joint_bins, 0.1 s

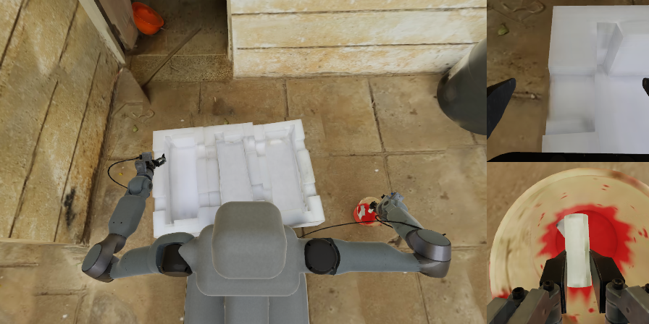R joints -150 0 62 77 128 -20 9, 254 -684 148, 20 -14 -97, -65 -76 -3, 19. L joints 76 -28 -22 -92 -68 17 -11, 527 507 254, 79 8 -61, 11 -99 1, 101. Camera -15 10 1568, 36 1 -93, 1 -100 0

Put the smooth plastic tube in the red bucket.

110 111 123 118 146 140 115 0 128 128 128 128 128 128 128 255
